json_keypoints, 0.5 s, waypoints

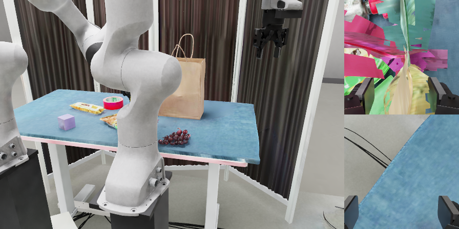R 418 -592 328, 0 1 -100, -65 76 1, 70. L 293 -134 147, 37 -1 -93, -9 -100 -2, 47. Camera -652 -537 504, 89 26 -37, 28 -96 0
{"right": {"points": [418.2, -593.1, 447.6, 447.0, -626.3, 327.2, 388.4, -558.1, 328.0]}, "left": {"points": [249.0, -132.4, 258.4, 289.9, -167.3, 146.0, 295.8, -100.4, 147.5]}}

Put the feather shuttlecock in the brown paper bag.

{"right": {"points": [417.3, -593.5, 447.2, 446.6, -627.3, 327.1, 388.3, -558.5, 327.4]}, "left": {"points": [250.2, -134.9, 256.2, 290.2, -150.9, 143.3, 292.4, -123.8, 143.6]}}
